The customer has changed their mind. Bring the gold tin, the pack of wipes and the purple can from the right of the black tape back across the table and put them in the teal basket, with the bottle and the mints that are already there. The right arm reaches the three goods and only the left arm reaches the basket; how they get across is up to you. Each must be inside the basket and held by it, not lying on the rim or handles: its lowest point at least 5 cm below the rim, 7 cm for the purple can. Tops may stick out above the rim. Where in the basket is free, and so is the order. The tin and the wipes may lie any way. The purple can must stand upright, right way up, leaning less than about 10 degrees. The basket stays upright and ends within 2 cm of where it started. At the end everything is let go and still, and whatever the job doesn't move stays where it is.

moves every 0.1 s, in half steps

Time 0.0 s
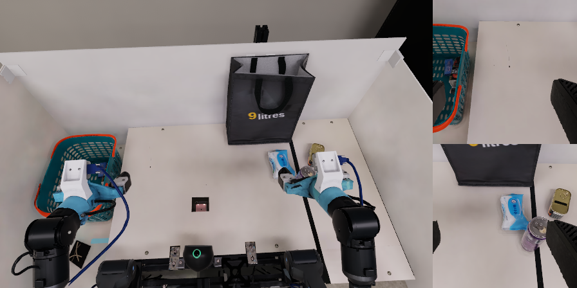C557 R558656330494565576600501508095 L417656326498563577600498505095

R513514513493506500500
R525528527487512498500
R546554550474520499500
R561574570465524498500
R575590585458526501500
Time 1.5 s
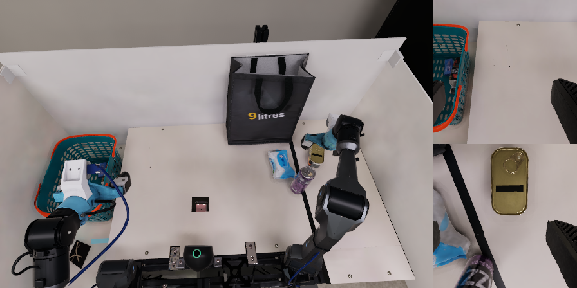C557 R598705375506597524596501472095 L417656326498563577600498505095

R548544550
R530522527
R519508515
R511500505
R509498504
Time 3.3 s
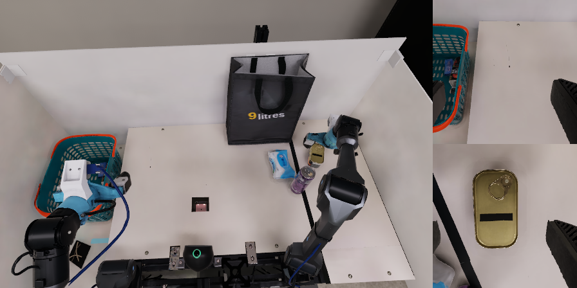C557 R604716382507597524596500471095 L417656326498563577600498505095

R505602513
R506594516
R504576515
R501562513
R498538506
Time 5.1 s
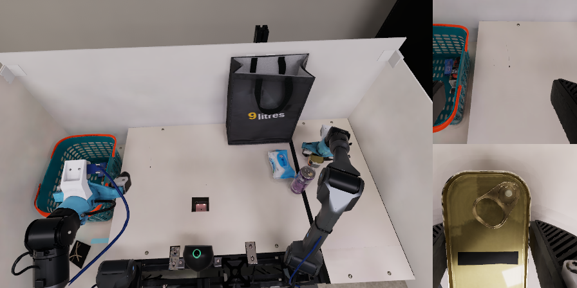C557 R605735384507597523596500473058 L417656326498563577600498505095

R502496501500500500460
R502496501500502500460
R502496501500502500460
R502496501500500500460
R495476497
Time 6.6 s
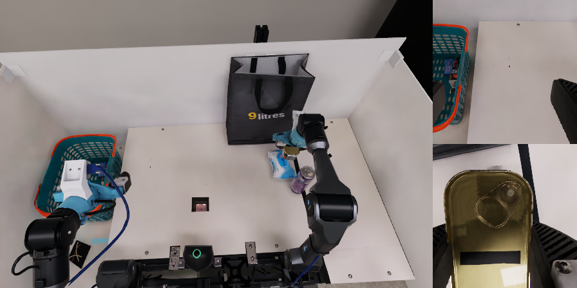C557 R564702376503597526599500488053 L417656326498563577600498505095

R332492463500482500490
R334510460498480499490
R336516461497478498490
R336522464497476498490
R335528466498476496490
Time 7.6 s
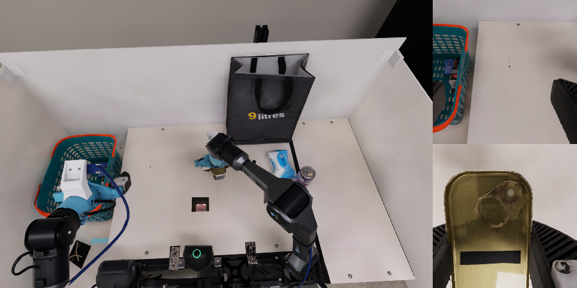C557 R493714360497598521598499520053 L417656326498563577600498505095

R332538473508486503490
R341548475509492504490
R348556475509496504490
R393566483506500502490
R432570493504502498490
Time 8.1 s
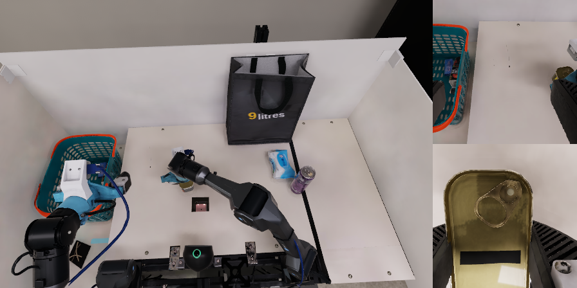C557 R463728352495597522596499526053 L417656326498563577600498505095

R469560503
R488550514
R493522514506500502490
R495506511505500503490
R498506506
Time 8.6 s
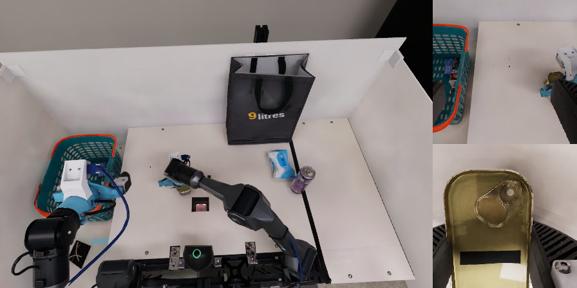C557 R461735353496597523597498525053 L417656326498563577600498505095

R501504506
R501504506
R501506506
R501504506
R502504504
R503504502
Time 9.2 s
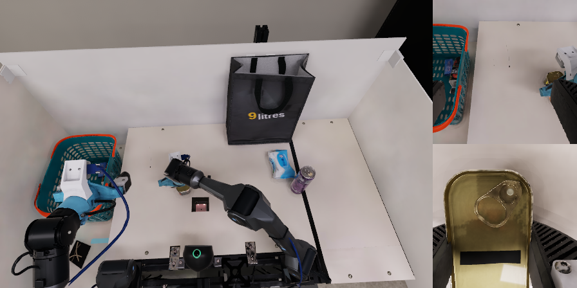C557 R460735353495597524597499525053 L417656326498563577600498505095

R503504502
R504504501
R503504499
R503504499
R503504499
R503502499
R503504499
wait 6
R503502499501500498524
R503502499501500498524
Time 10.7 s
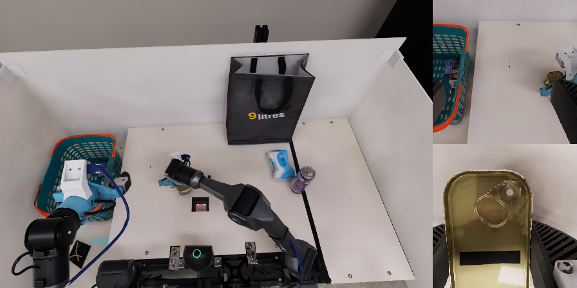C557 R461736354496597525597498525063 L417656326498563577600498505095

R501502498500500500521
R494494498
R490486500
R490486500
R491488499
R491464499501500506520
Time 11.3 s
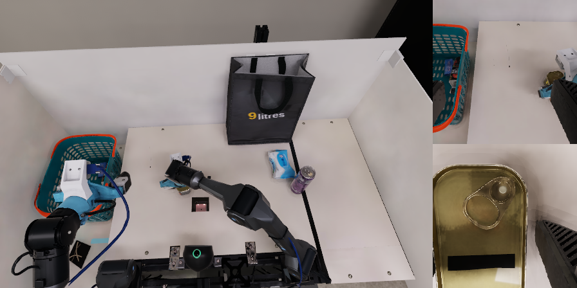C557 R461737354497597524597497525080 L417656326498563577600498505095

R493442500502500504520
R502400501506494509511 L514518507493502496500
R512372501507490512500 L528534516487506491500
R549370506508486510500 L552566530471506485500
R583382513507486504500 L569592542461506483500
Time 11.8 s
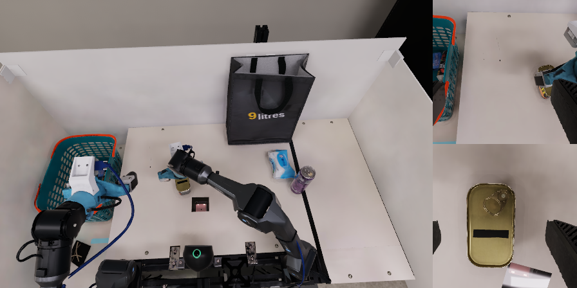C557 R463715355487595529595504529094 L423662329504570572600492501095

R626426520501490496500 L585612550452502485500
R650464524493492488500 L590622553447498489500
R663496523490496483500 L593622556448492494500
R666508523487498484500 L593620556452488499500
R665512520487500487500 L595616559461482505500
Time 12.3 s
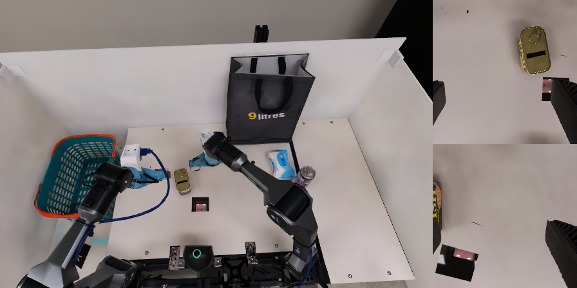C557 R494708362492596525595500531094 L441689339506592539599490508095

R665512520486502488500 L596608562467480509500
R662512521488504489500 L589600561476478510500
R662510521488506492500 L584594557481478511500
R661510519489508495500 L566570545490480508500
R661512519491510496500 L550550536494484506500
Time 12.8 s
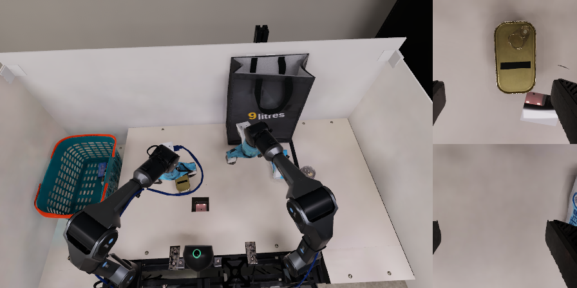C557 R528709368498598519597498524094 L457710349494598521597501523095

R659512518491512499500 L530524523501490503500
R657512517493512500500 L514506515
R646510517494512501500 L507496507
R635510514497510501500 L506494506
R603510512497506501500 L506494506
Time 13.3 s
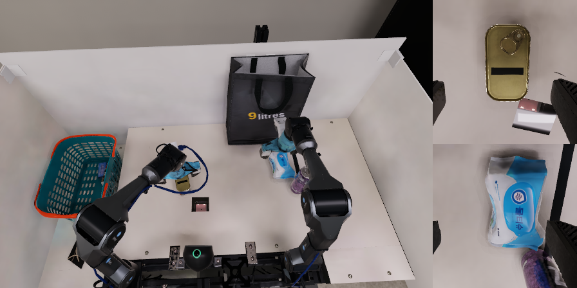C557 R560710373500599517599498513094 L459713351493598520596502527095

R577510511 L506494506
R538508509 L504496505
R512508503 L502498504
R498508499
R494508498
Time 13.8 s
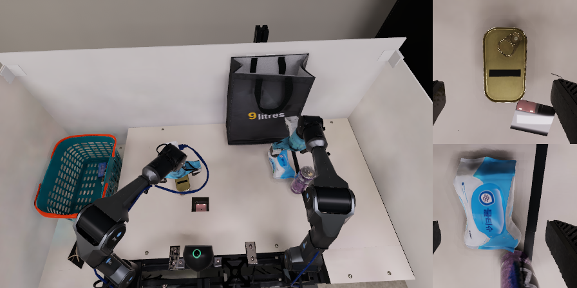C557 R568711374500598517599498512094 L460712351493597521596501527095

R494508498
R494508498
R497506498
R497502498
hold
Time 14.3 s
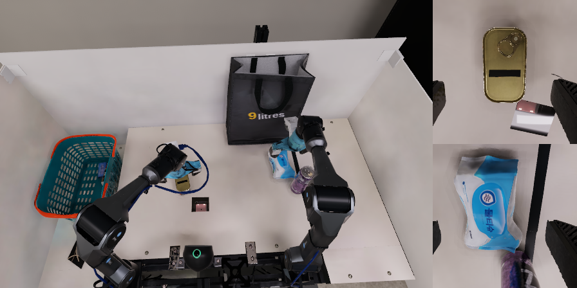C557 R568712374500599516599498513094 L460712351493597521596501527095

hold
hold
hold
R494522494494498501500 L503518502
R488542489490496500500 L505538503500502500500
R488570492490496500500 L504568505
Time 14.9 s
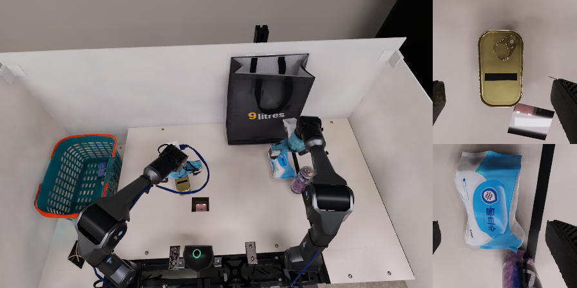C557 R567715373499599513599499514094 L461715352494597523597500526095

R488588499493496500500 L502590504497504501500
R494588508 L498594506
R497580512 L496588509
R498568513 L490572510
R498560511 L488560511
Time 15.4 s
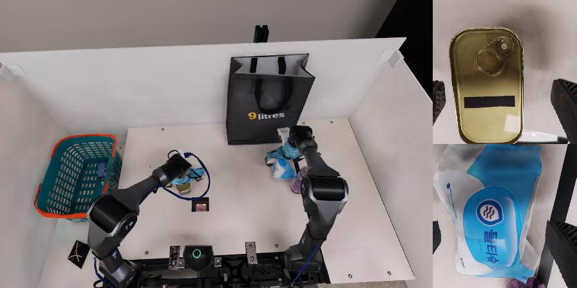C557 R566731374499600510599500515094 L462731354494597522597501523095

R498540506 L487538505
R498520503 L487520501
R499506502 L488510497
L489506495
L489506495
R499504502 L487506494
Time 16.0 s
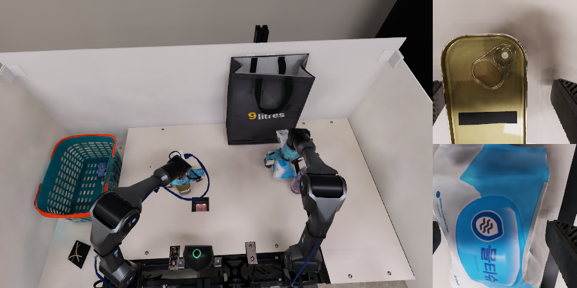C557 R566734375499599510599499516094 L462735355494597522597500524095

L489506495
L493504496
hold
hold
hold
hold
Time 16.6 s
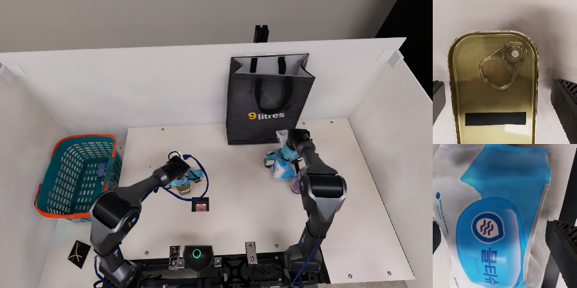C557 R566735375499599511599499516094 L460735354493598521597501524095

R498500499500500500460 L502498501500500500460
R498500499500500500460 L502498501500500500460
R500500500500500500460 L500498500500500500460
R500500500500500500460 L502498501500500500460
R500500500500500500460 L502498501500500500460
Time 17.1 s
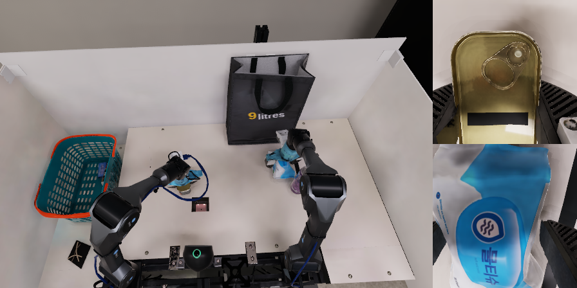C557 R566735375499599511599499516084 L460735354493598521597501524053

R500500500500500500460 L500498500500500500460
L499500502500500500460
R497476498 L497476501
R494452498 L497450501500498500490
R458434491499490502490 L464418500502490501490
R424420487500482500490 L432390500504482498490
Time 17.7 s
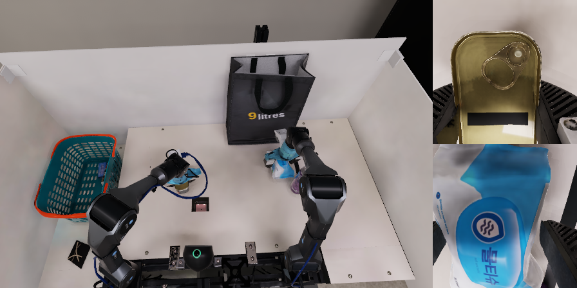C557 R562731373498600508598500519084 L457729354491598520596503527053

R380430481500472500490 L393388500506470494490
R354448476502466501490 L371396497509462494490
R343464471502462501490 L359408494509456494490
R340474472502462501490 L354418491511454495490
R340476472504464501490 L349432487509452497490
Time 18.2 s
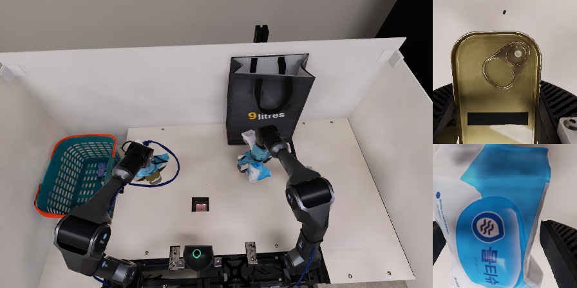C557 R531724367496600506589501545084 L429710355487596523584498555053

R339478473506464502490 L346440485509448497490
R340484472506466502490 L343452486507446497490
R342486473506468502490 L343460490505444496490
R344486474508470503490 L342470494505442496490
R344484474509472504490 L341480496504442498490
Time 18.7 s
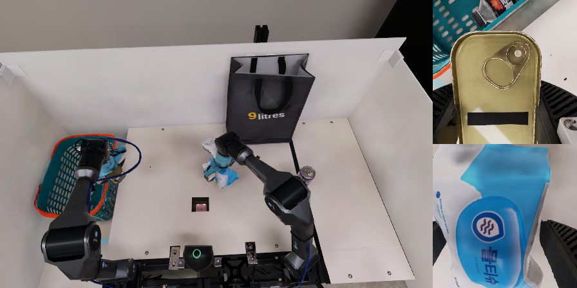C557 R496724360491599508575501567084 L395703352479596519555496584053

R344486474510474507490 L341502496501444498490
R343488476512476508490 L344516496499446497490
R353500478510480507490 L344530496499448497490
R366512480507484504490 L344538498499450497490
R413532489503492499490 L360564500501456498490
